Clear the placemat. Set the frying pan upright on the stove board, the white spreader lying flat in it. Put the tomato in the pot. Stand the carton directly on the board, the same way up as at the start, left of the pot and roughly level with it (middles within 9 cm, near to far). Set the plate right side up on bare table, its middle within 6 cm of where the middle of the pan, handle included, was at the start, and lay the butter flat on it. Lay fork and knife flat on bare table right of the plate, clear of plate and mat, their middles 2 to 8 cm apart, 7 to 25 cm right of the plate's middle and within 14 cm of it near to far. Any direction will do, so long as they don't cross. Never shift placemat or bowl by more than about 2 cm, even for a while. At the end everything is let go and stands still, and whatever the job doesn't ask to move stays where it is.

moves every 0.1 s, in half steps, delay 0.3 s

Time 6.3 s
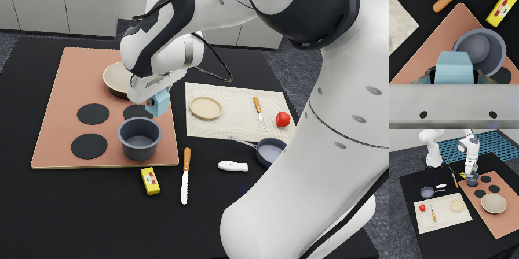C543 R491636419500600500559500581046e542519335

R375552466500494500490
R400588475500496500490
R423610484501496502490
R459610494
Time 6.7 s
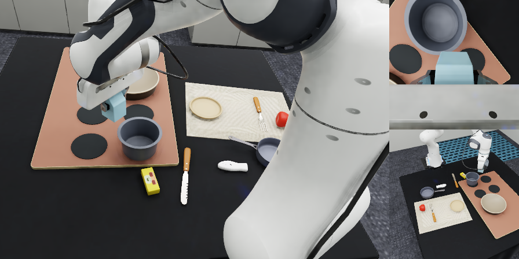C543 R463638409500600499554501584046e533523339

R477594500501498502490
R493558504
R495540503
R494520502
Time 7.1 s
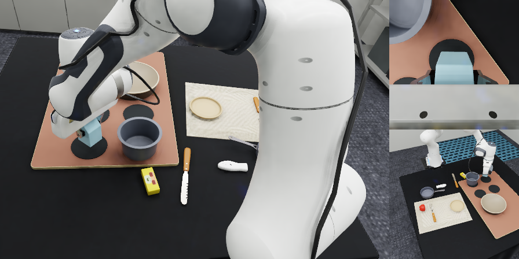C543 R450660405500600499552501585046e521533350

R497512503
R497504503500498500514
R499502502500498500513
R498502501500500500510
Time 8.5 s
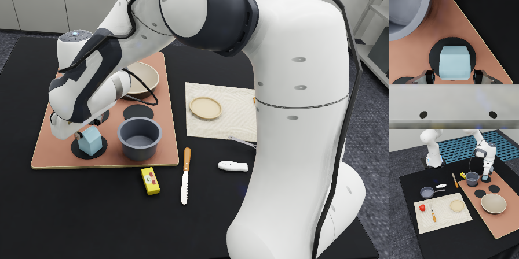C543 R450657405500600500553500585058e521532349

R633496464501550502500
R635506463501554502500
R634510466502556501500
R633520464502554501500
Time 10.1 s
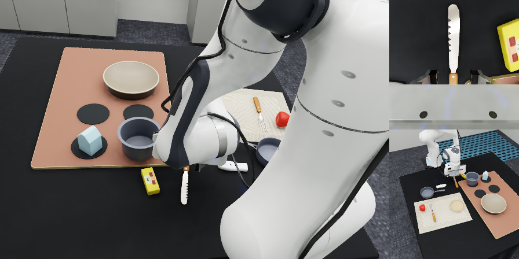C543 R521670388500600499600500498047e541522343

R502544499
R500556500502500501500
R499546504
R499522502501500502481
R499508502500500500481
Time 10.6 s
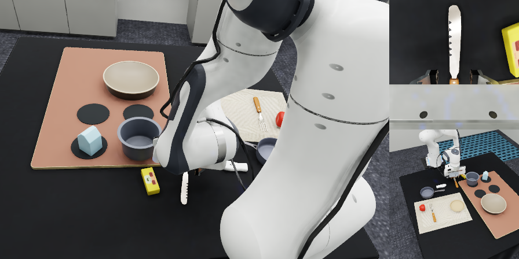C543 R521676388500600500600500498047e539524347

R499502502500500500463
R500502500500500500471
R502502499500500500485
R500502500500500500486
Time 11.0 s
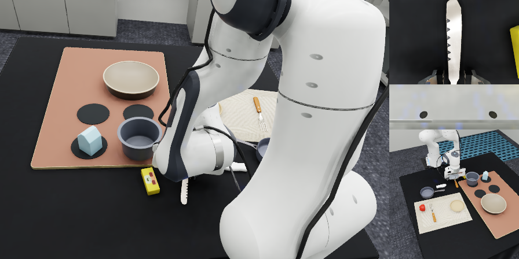C543 R521680388499600501600501498023e537528353

R500502500500500500486
R500488500
R500472500
R506454498
R512448499
R516464500
R515480502498498501490
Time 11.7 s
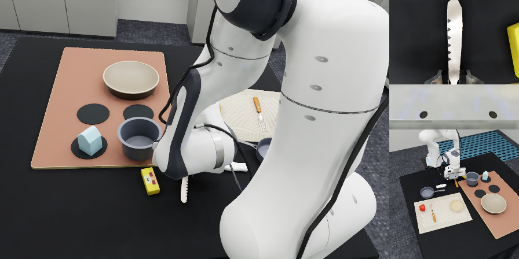C543 R521677388499600501600501497015e538526351

R508494500
R502496501
hold
hold
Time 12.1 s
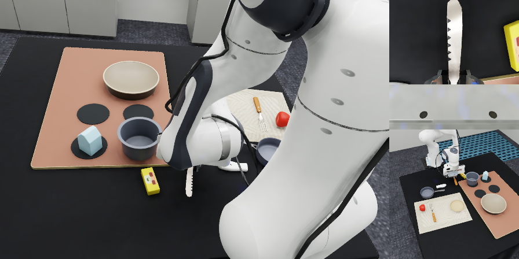C543 R524671388499600500600501498015e542521343

hold
hold
hold
hold
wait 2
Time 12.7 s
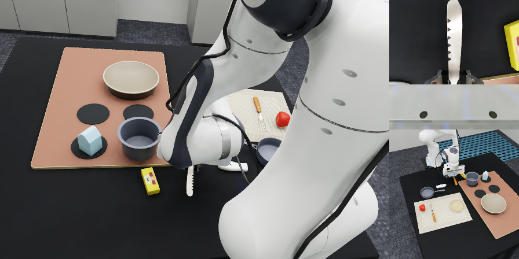C543 R524670389499600500600501498015e543521342

R513488501
R528474503
R572468507500496500490
R605472511
R631480516500496500490
R631482518502494499490
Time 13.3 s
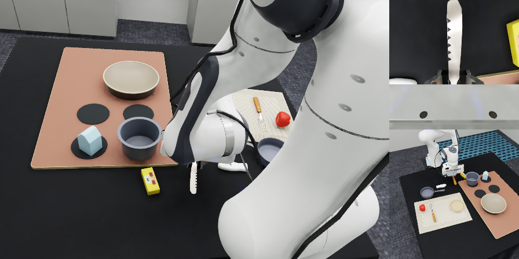C543 R528667389499600500600501499015e546519339

R633482516500492500490
R635482515499492498490
R635482517499492498490
R633484518500492500490
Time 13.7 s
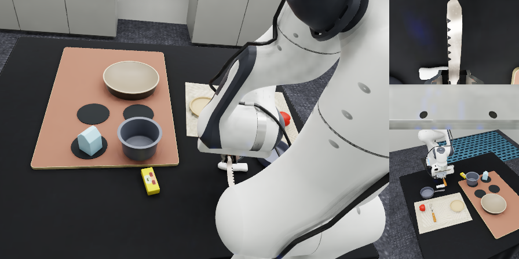C543 R554662393499600501600501502015e555517333

R633492516498492501490
R634498520500492500490
R634512520499494498490
R633520518500494500490
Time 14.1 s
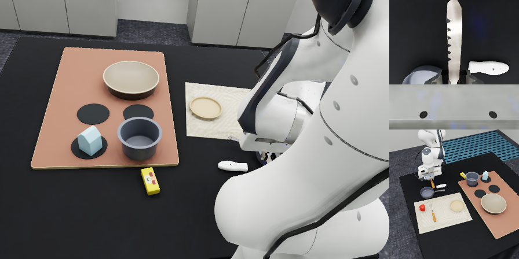C543 R582659396499600501600501508015e562517332

R618546516498494501490
R606564517498494501490
R565580511
R538578510502496499490
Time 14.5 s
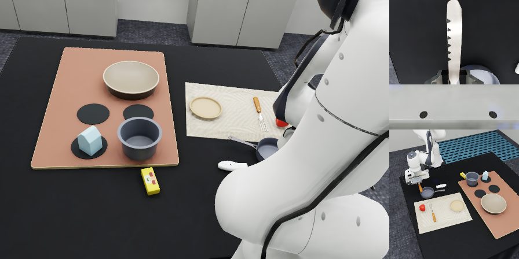C543 R610661399499600501599501512015e568521342

R511556503
R509540502
R504520501
R502512501
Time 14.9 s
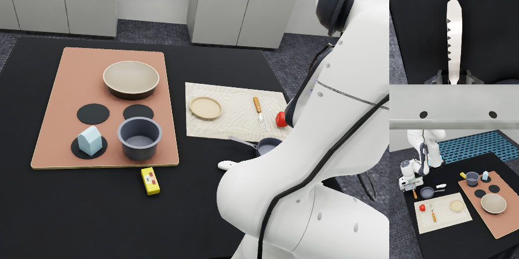C543 R622676401499600500599501515015e577531357

R502504499499500498514
R504502499500500500513
R503502497500500500510
R503502497
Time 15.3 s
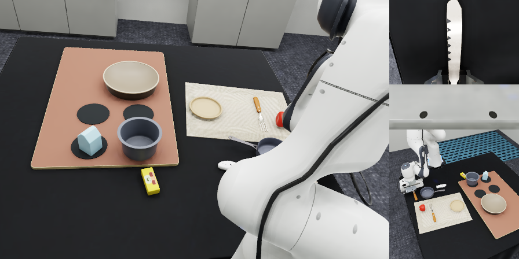C543 R623680402499600500599501515016e580534360

R501502498
hold
hold
hold
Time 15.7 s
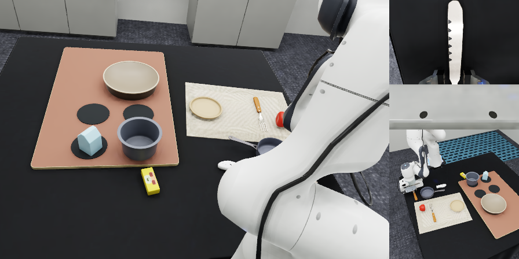C543 R623680401499600500599501515027e580534359

hold
R500480500499496498500
R500458500499494498500
R472428510500474500521
R446416517499454502521
R415438529498438501510
R401466533498428501500
R396494536500426500500
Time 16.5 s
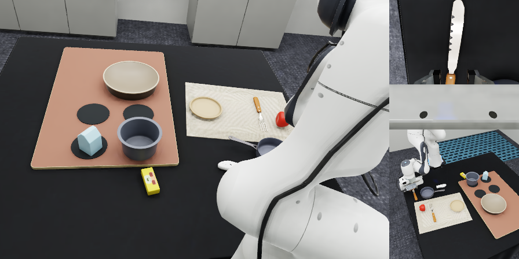C543 R620670403499600500595501530043e575529354

R400498537500426500500
R404500536500430500500
R401502539500434500500
R414502536500448500500
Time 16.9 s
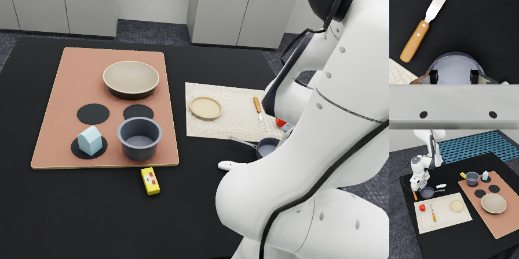C543 R599664411499600499565501576048e568524348

R429504530500462500500
R457504518499478498500
R472502512500488500500
R491500506
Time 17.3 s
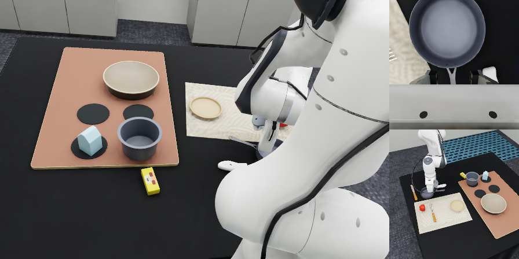C543 R579664419499600499525501597048e563524350

hold
hold
hold
hold
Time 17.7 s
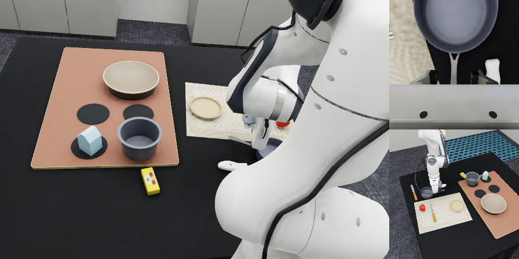C543 R573665421499600500516500599048e562524351

R500522500
R500544500499502498500
R501554502
R501544502
R501518502500500500479
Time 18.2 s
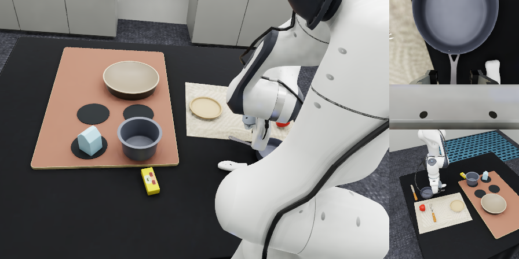C543 R573667421499600499517501599048e563526353

R502506501500500500479
R502500501500500500463
R502500499500500500472
R500500500500500500486
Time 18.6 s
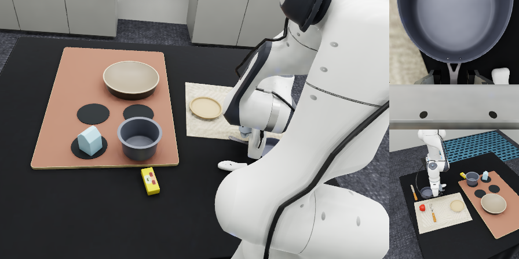C543 R573675421500600499517501598033e563530360

R500500500500500500486
R500500500500500500486
R500484500
R498466501500502500490
R486454508500510500490
R473454516500516500490
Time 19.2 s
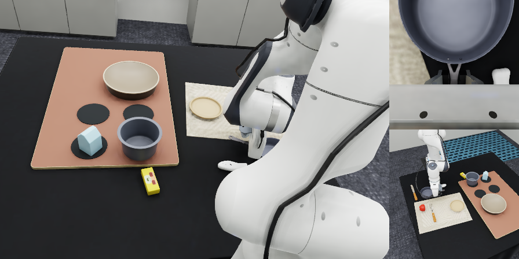C543 R574675421499600499517501598015e563530359

R472474518500512500490
R483488515500508500490
R499496504
hold
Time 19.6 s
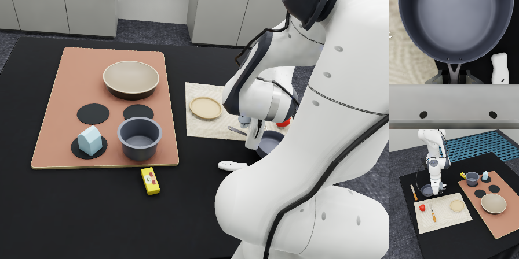C543 R570667424499600500524500597015e561526354

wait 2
R482498511499508498490
R465496522500514500490
R436494553498524501490
R424494572498536501490
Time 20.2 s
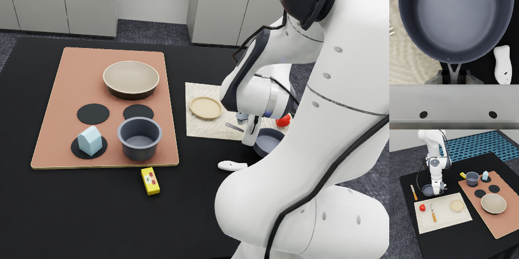C543 R569666425499600500528500596015e560526354

R414492596498542499490
R414494602499546498490
R419494605499548498490
R421494606500550500490
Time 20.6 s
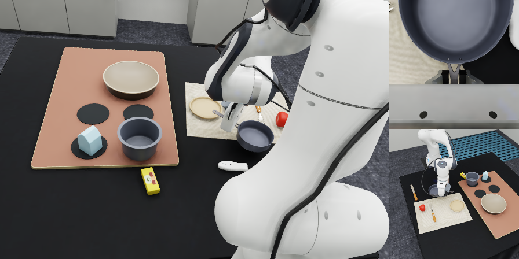C543 R555664437499600500548501588015e555529359

R413494600498558501490
R408492595498564501490
R406492567498568499490
R408490544499572498490
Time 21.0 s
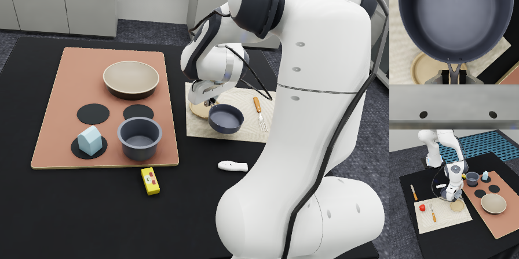C543 R536663458499600500578501563015e545538368

R414490505499574498490
R417490483499574498490
R417500462499570498490
R414506459500568500490
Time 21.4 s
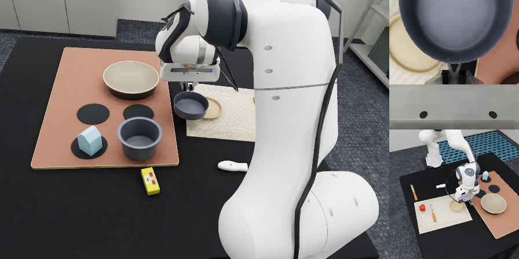C543 R516661470499600500599501514015e534546372

R428528472500554500490
R445546490502540499490
R479550506502524499490
R493538506502510499490
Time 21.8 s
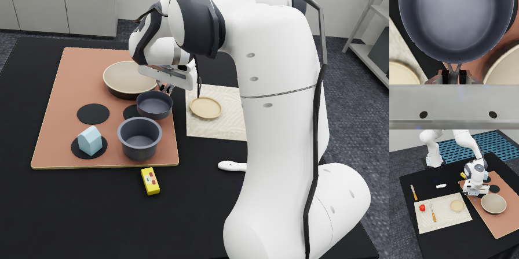C543 R497662463499600499593501463015e524547369

R503512503
R501504502
R501502502500502500520
R501502502500502500520
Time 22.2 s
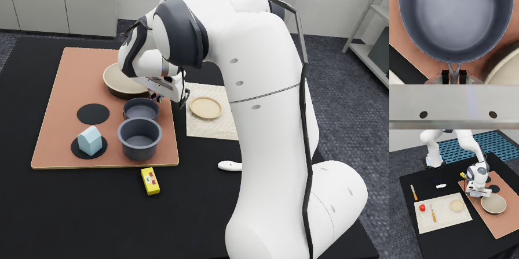C543 R492671463500600500586500449015e519552370

R499500502500500500514
hold
hold
hold
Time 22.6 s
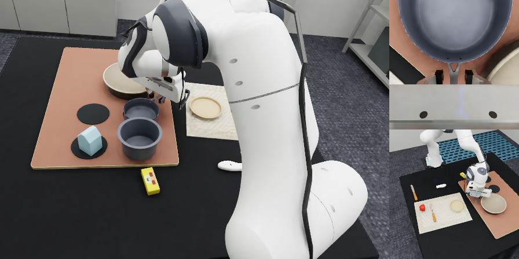C543 R492671463500600500586500448032e519552370

R502478499
R502456499
R518430483500510500528
R534422464500518500528
R566448430499528498514
R588472410499536498500
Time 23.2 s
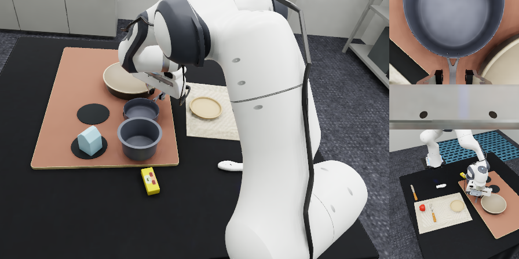C543 R492666463499600500585501447039e520549368

R603502398502542499500
R599510399504546499500
R595518400502548499500
R594522402502550499500
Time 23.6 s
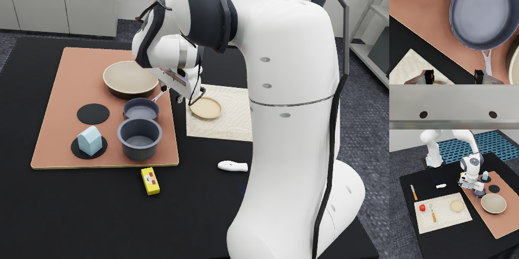C543 R507656449500600499570499429060e527535358

R596524404502548499500
R596522402502546499500
R588520406502542501500
R586518411502536501500
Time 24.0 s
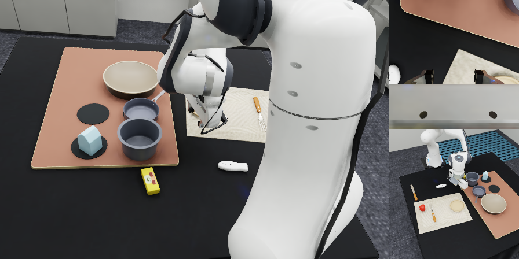C543 R528660428500600500539500408060e535526349

R571516427502526499500
R559512441500520500500
R534508464500512500500
R523504477
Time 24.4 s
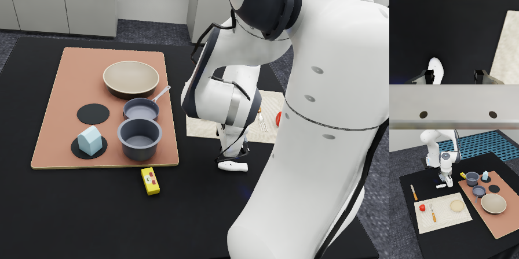C543 R548665409500600500510500400060e541522345

R508500490
R500500494
hold
hold
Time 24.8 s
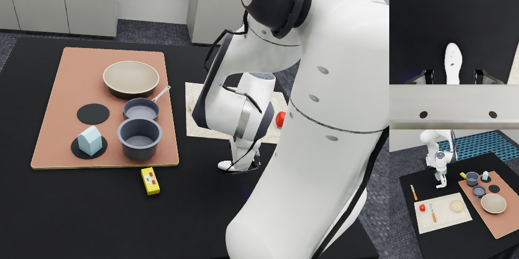C543 R555667402501600500502500400060e544521344

hold
hold
R499514498
R500530500
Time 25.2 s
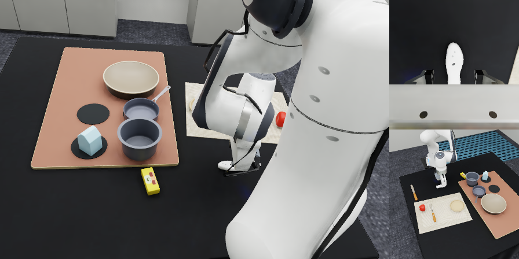C543 R555667402501600500502500400060e544522344

R502550501502502499500
R499558504
R499546502
R499530502
R499512502501500502482
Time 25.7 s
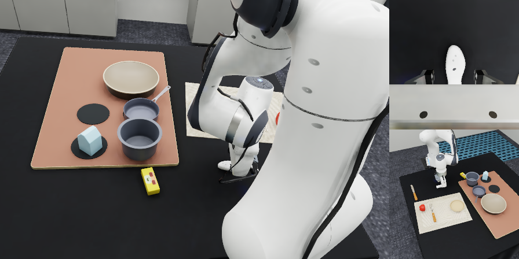C543 R555674401501600500501500400060e542525350

R499508502500500500482
R501504502500500500460
R499504502500500500460
R500502500500500500468
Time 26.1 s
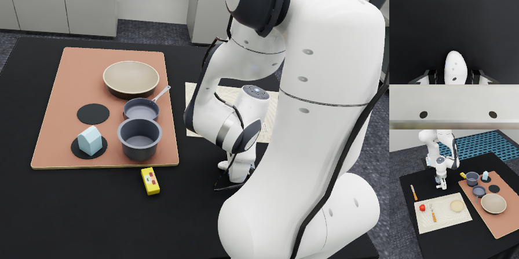C543 R555679402500600501501501400047e543529358

R500502500500498500468
R500502500500498500468
R500486500
R498470501
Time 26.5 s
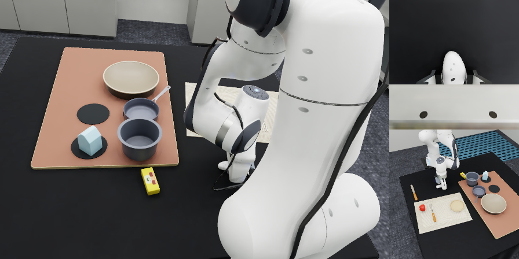C543 R555679402500600501501501400033e543530358

R484456509498494501490
R473456514498488501490
R477474515499492498490
R486486510499496498490
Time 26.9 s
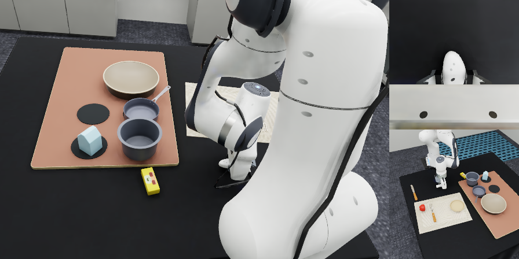C543 R554676402500600501503501400033e542528355

R495496503
hold
hold
hold
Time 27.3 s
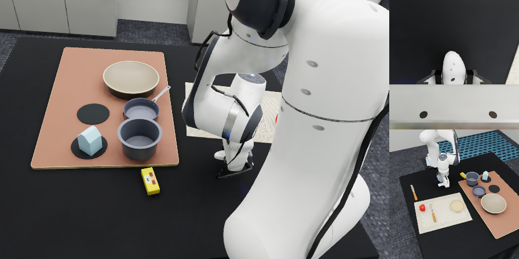C543 R550671405501600501508501400033e541524349

R488486508500494500490
R476474517500490500490
R439470543499482502490
R418478564498474501490
R403488584499468498490
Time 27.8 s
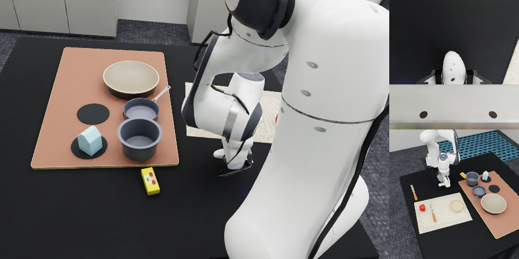C543 R549669406501600501511501401033e540524348

R400494589499464498490
R400494589500460500490
R398488590498454501490
R389488573498446499490
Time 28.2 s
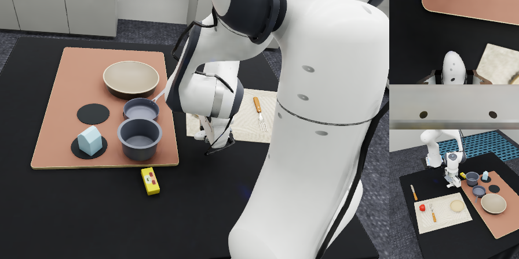C543 R531664420500600501533501405033e535525347

R382488563498438499490
R376490538500434500490
R376490523500434500490
R399510517498452501490
